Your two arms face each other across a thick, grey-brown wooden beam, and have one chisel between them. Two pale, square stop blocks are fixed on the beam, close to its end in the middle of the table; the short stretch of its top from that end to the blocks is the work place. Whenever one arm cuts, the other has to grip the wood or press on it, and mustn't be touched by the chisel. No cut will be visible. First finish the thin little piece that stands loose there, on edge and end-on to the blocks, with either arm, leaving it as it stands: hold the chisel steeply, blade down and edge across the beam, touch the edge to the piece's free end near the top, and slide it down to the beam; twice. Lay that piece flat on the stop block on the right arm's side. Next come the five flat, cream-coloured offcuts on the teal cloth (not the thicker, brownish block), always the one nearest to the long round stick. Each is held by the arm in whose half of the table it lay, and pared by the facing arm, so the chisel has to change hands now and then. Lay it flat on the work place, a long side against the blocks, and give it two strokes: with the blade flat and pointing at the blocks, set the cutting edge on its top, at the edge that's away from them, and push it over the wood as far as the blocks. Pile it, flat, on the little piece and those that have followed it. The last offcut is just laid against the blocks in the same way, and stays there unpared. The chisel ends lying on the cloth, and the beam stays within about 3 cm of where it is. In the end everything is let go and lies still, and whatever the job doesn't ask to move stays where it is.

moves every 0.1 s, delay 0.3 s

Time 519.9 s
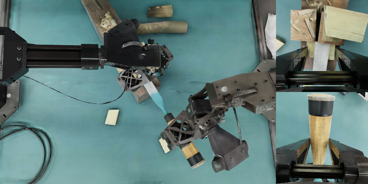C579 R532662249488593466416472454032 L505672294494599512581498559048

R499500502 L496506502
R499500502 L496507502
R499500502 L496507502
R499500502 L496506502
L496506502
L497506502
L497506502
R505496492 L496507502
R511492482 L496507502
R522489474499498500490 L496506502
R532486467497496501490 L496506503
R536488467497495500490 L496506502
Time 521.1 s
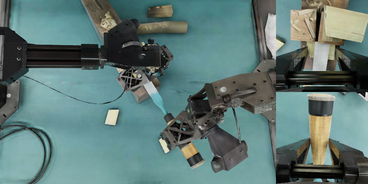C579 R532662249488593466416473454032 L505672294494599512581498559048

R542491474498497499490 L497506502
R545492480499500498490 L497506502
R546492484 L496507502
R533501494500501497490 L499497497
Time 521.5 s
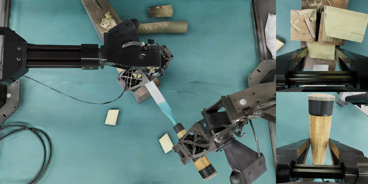C579 R539658242487593465418470452032 L505672294494599512581498559048

R522510505500502497490 L502487492
R512510506500502497490 L502474493
R508506502500502497490 L504465494
R508503497 L504476493
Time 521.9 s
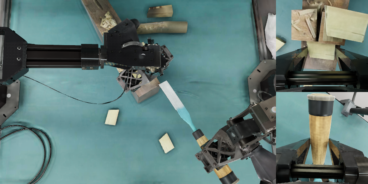C579 R550656239487593465417470453032 L505671294493599511581499559048

R509502496 L504474494
R508502496 L504468494
R508502495 L502475504
R507502496 L499486514
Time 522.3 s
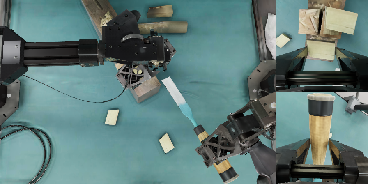C579 R550657241487593465416471454032 L505661294491599512580501560048

R506501496 L497497523499500499490
R503500497 L497499525
R502500499 L498499517
L498499511500501497490
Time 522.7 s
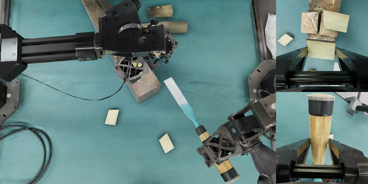C579 R552658241488593465415472455032 L504654297490599511581501559048

L498501507
L498500507
L499499504
L501500501
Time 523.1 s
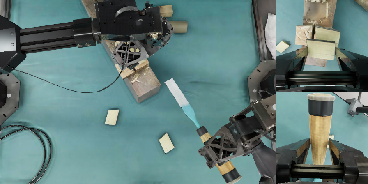C579 R552658240489593465415473454032 L503655304490599511580501560048

L501503498
L502504497
L502501497
L502502497
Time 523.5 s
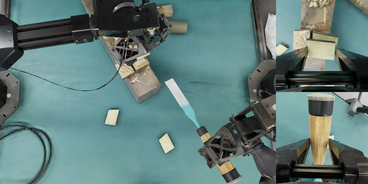C579 R552658240489593465415473454032 L502657307492599511580500560048

L501504496
L501503496
L501502496
L501501496
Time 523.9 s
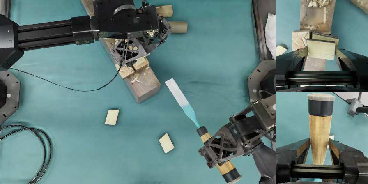C579 R552658240489593465415473454032 L502659307492599511580500559048

L501501496
L502501496
L501501497
L501501497
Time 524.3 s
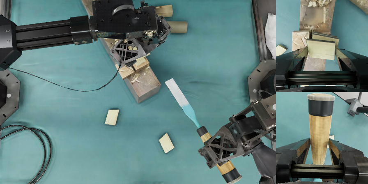C579 R552658240489593465415473454032 L502659307493599511581499559048

L501501497
L501501497
L502500498
hold
L501501499
L501501499
L501501499
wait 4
L501500500500500500516
L500500500500500500516
L500500501500500500513
L499500503
L499494505
L499490505
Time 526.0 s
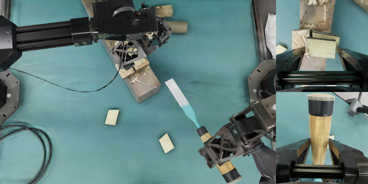C579 R552658240489593465415473454032 L503659306493599511581499558061

L499479504
L499472504
L500471499499505500500
L500474493498512501500
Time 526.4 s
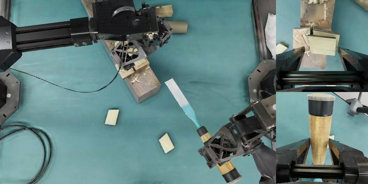C579 R552658240489593465415473454032 L503657305493599511581499558062

L501486488498517500500
L502496484498520500500
L502503481498522499500
L500505481498522499500
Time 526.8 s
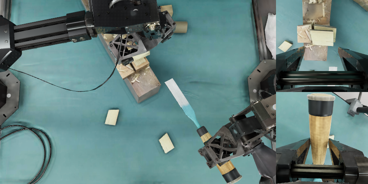C579 R552658240489593465415473454032 L503648305494599510586500551062

L499504482498522498500
L497501483498522497500
L496501483499522497500
L496502483499522497500
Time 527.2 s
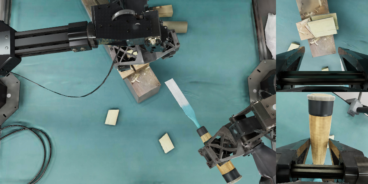C579 R552658240489593465415473454032 L504651298495600508596502526062

L496503483499522497500
L495503484500522496500
L494503485500522496500
L493504485500522496500
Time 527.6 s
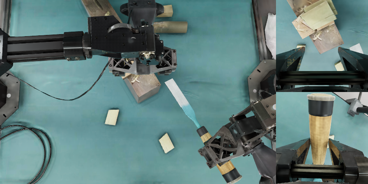C579 R552658240489593465415473454032 L504655293499600507600501499062

L493505486500522496500
L493504486500522496500
L492504486501522496500
L491505486501522496500
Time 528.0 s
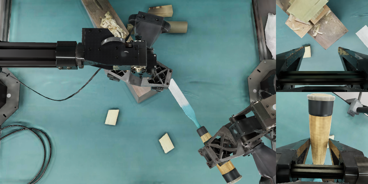C579 R552658240489593465415473454032 L503659287503600506596499471062

L490505486501522496500
L490505487501522496500
L490505487502522496500
L489506487502522497500
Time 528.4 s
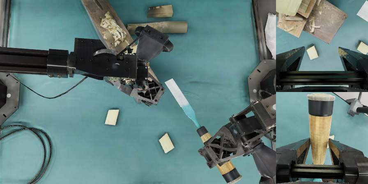C579 R552658240489593465415473454032 L501663283507600505584496446062

L488507488502522497500
L488507488502522496500
L487508489502522496500
L486508488502522497500
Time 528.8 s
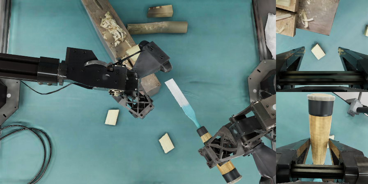C579 R552658240489593465415473454032 L498667278511599504566496425062

L485509488502522497500
L485510488502522497500
L484511487502522497500
L483512488502522497500
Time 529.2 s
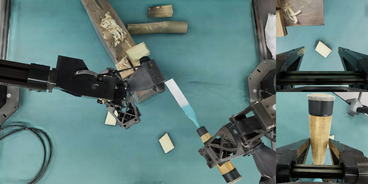C579 R552658240489593465415473454032 L493672274514599503542497409062

L483515488502521498500
L485515490502518498500
L487513492501514499500
L491510495500509498500
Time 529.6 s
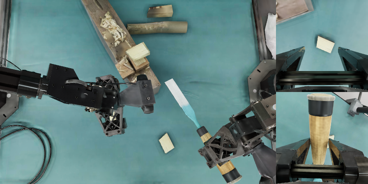C579 R552658240489593465415473454032 L488677270516599501516499401062

L494510497500505499500
L496508498500503499500
L496508498
L496510499500502500500
